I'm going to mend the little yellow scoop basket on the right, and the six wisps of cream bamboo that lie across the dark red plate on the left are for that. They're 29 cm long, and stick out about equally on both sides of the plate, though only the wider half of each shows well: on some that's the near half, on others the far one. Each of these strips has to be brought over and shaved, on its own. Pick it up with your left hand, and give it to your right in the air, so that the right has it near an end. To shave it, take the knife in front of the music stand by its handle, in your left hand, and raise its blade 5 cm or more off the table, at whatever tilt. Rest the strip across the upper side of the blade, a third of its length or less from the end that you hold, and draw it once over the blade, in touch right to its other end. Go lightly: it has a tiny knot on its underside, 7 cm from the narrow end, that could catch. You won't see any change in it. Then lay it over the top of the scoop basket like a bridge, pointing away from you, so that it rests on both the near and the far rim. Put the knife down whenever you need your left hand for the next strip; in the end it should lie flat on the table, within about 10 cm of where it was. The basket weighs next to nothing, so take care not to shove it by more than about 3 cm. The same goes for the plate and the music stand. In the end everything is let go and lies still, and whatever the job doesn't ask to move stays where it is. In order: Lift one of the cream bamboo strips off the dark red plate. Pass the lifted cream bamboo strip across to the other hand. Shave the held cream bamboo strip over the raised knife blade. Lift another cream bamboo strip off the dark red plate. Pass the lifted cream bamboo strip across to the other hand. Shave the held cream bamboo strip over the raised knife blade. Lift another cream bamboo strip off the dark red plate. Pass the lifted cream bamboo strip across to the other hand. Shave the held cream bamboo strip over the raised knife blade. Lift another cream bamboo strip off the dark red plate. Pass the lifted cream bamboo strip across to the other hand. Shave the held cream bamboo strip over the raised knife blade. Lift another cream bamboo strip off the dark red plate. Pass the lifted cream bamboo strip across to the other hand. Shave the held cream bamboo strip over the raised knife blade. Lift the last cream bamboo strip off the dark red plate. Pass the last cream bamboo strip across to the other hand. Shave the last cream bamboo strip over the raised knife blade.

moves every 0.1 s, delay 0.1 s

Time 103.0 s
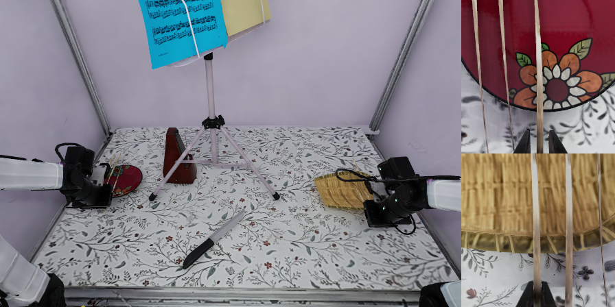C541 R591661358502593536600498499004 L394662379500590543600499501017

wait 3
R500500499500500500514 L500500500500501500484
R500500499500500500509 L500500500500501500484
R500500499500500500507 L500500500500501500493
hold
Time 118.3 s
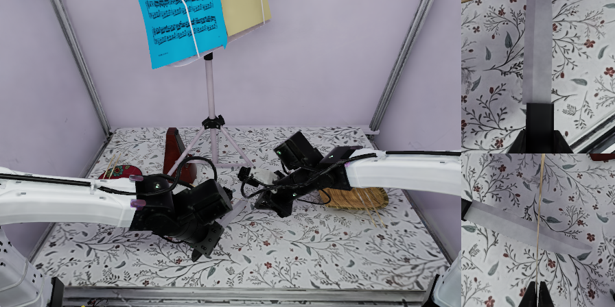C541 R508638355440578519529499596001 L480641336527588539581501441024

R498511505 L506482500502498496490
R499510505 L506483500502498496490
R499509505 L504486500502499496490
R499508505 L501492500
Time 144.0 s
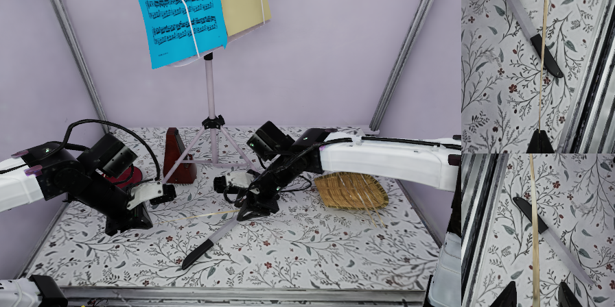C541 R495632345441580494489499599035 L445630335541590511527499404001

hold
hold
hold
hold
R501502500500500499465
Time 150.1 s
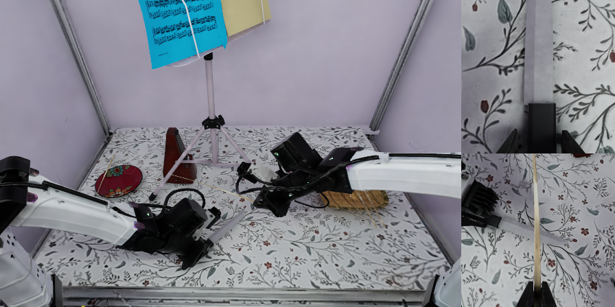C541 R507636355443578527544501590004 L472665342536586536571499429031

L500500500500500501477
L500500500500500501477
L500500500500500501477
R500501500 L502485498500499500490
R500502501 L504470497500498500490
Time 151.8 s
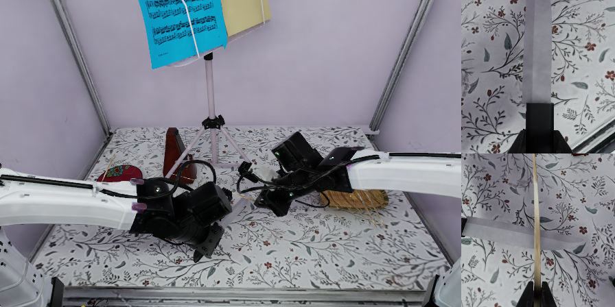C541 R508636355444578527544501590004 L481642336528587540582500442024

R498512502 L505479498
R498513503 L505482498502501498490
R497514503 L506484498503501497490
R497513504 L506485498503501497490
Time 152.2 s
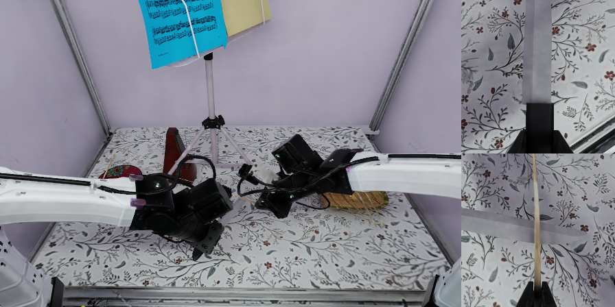C541 R508638355444578527544501590004 L480640336527588540582501443024

R496512504 L507485498503501496490
R496513504 L507485499502501496490
R497513503 L506485499502501496490
R497513503 L505487500502500497490
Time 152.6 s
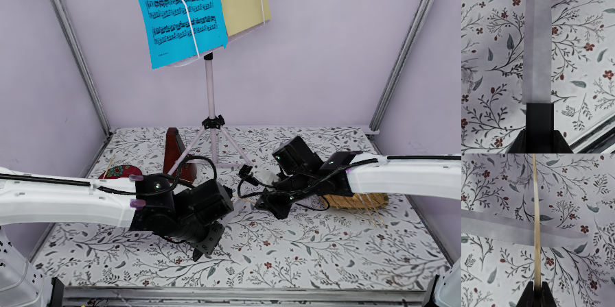C541 R508639355443578527544500590004 L481639336528587541582501443024

R497511503 L502491500
R497511503 L500495500
R497511503
R497511503
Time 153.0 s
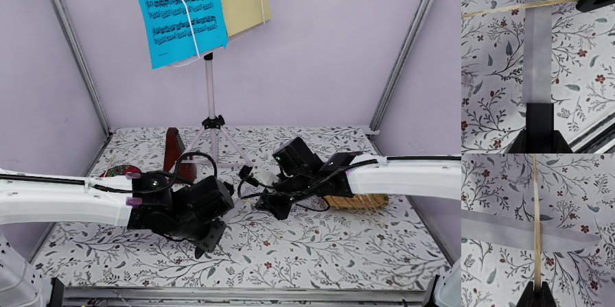C541 R508639355443578527544500590004 L482637336529586542582500443024

R498511503
R499509501
R501507500 L502500501
R503506499 L503499501
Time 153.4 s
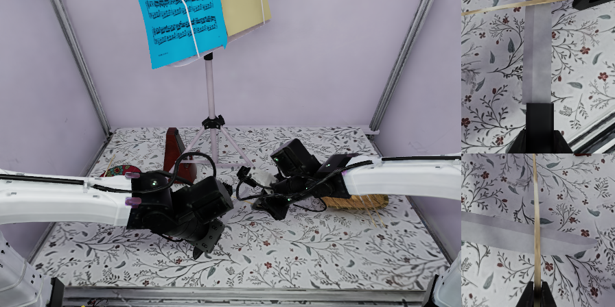C541 R507640356442577528542499591004 L481637335528587542582501443024

R503506499499501497496 L504499501
R503506499498501497496 L504499501
R503505498498501497496 L504499501
R503505498498501498496 L504499501
R503504498498501498496 L504499501
R503504498 L504499501
R503504498 L504499501
R503504498 L504499501
R503504498 L504499502
R503504498 L504499501
R503503498 L504499501
R502503499 L503499501
R502502499 L503499501
R501502499 L503499502
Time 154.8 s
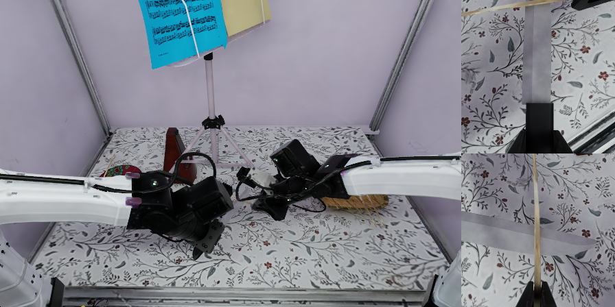C541 R507641356442577527542500591004 L481637335528587541582501443024

R501501500 L503498502
L503498502
L502498502
L502498502
L502498502
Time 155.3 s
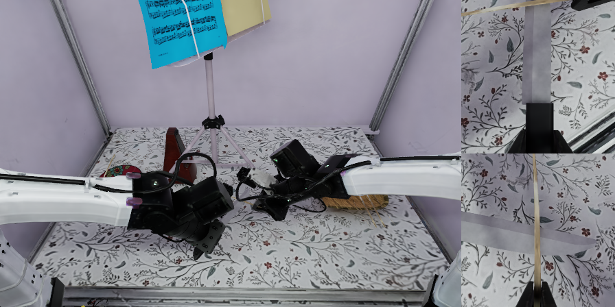C541 R507641356443577527543500590004 L481637335528587541582501443024

R502501499 L501498501
R504502498 L501498501
R510503495 L501498501
R515504493 L501498501
R523505489 L500498501
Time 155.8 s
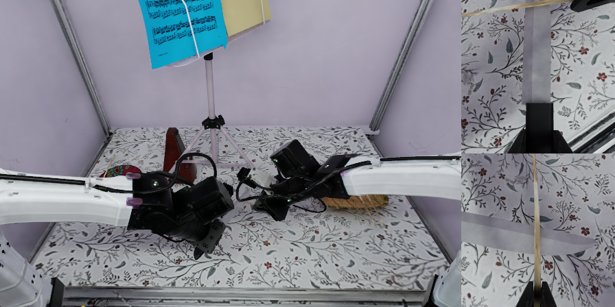C541 R507642356443577528543499590004 L482637335529586541582500443024

R528504486 L498499501
R534505483 L495500502
R537507481 L492501501501499503490
R539506480499497499496 L491502501500498504490
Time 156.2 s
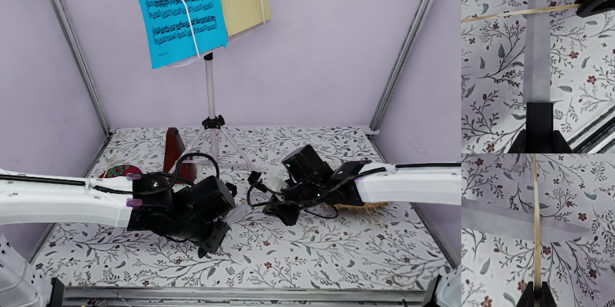C541 R515643354444578529545499589004 L484636335533585541581497441024

R539504479500496500496 L490503501500498504490
R538503478500496500496 L491503500499498503490
R536503477500495501496 L492503499499499503490
R534503477500494501496 L493503498498499503490
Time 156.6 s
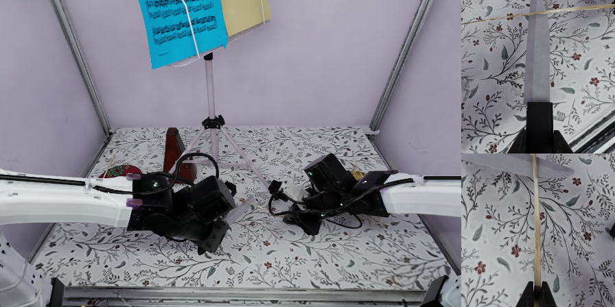C541 R529647349448580529548499588004 L484636336532585543581499442024

R533503477500494502496 L493503498498500503490
R532502478501493502496 L495503497498500502490
R530500479502493503496 L497502497
R528499481502493503496 L498502497
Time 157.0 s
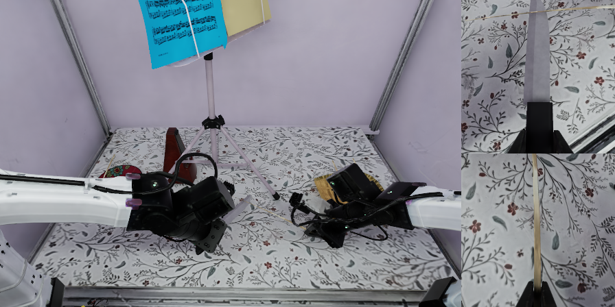C541 R542652343453584526549500587004 L482636336530585543582500443024

R526499482503493504496 L499503497
R525499483503493504496 L499504497
R525500483504493504496 L500504498
R525500484504492504496 L500504498
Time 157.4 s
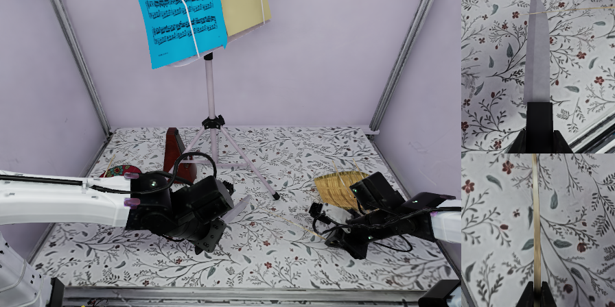C541 R554655337455586524549501587004 L482636336530585543582500443024

R524501484504492504496 L500503498
R522500486504491505496 L500503498
R518499487505491506496 L500503498
R512490494506495506496 L494516502501505499490
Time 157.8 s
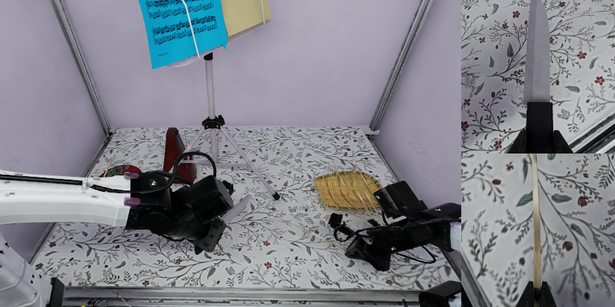C541 R568659331459589521551503586004 L482636336530585543582500443024

R506484500507499505496 L488528507504508497490
R500481504507500504496 L486531509505509496490
R497476510507503503496 L489529510507511495490
R497473515507506502496 L500520511508512491490
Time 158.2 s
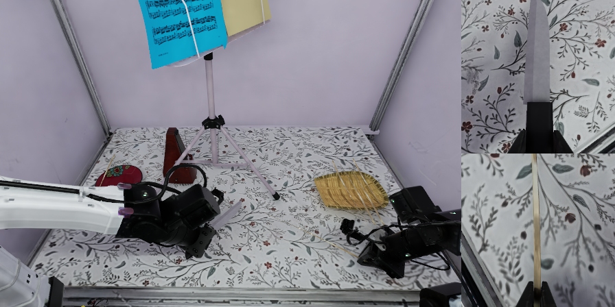C541 R572659327460590519553505585004 L475645337530585543581501441024

R497469521508508501496 L502518511509512491490
R495469523509508502496 L503514509508511492490
R494471522509508502496 L507511507507509493490
R494473520509507502496 L509508505506508493490
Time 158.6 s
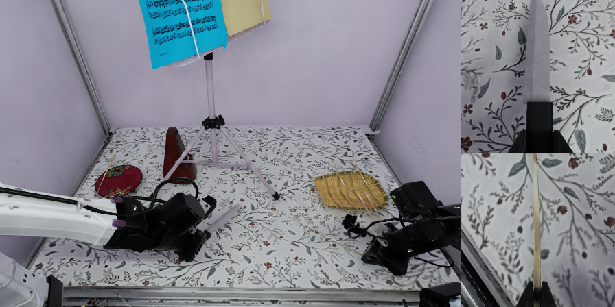C541 R573656328466592520561506579004 L472653340538581545576501435024

R494474520509506502496 L508507504505507494490
R494474521510505503496 L506508503504506496490
R493475521510505503496 L505509502503505497490
R492475520510504504496 L504510501503505498490
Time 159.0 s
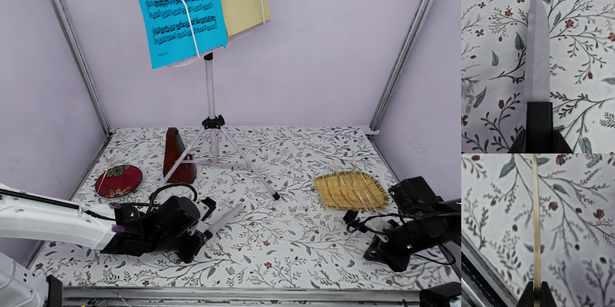C541 R574654328470593520566505575004 L472654342542578546574499433024

R492475520510504504496 L502513500502505499490
R492476520510503504496 L501514500502505500490
R491478520511502504496 L501513499501504500490
R490479519511500505496 L502511499501504500490
